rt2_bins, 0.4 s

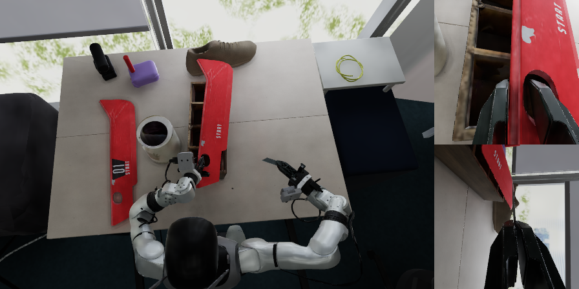R 270 -253 217, 74 63 -22, 23 7 97, 2. L 323 8 138, 79 -26 -56, -8 -94 33, 18. Camera 47 -48 1059, 34 -1 -94, -5 -100 -1

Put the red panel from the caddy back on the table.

0 128 128 128 128 128 128 255 128 128 128 129 128 128 255
